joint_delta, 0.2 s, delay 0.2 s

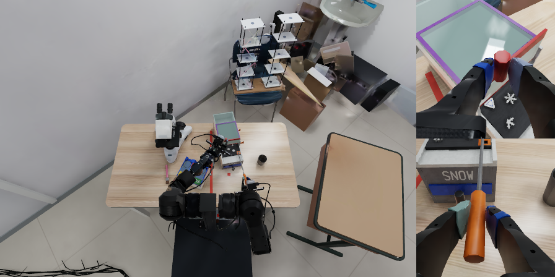R joints -39 16 6 94 11 11 27, 223 -196 136, 94 16 -30, 16 -99 -1, 14. L joints -38 -5 51 70 -28 12 19, 427 -82 222, 77 -53 -35, -57 -82 0, 14. Camera -167 -11 1354, 47 2 -88, 1 -100 -2

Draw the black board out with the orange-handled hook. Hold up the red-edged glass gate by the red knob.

R394511522503495512580486 L500500500500500500500486
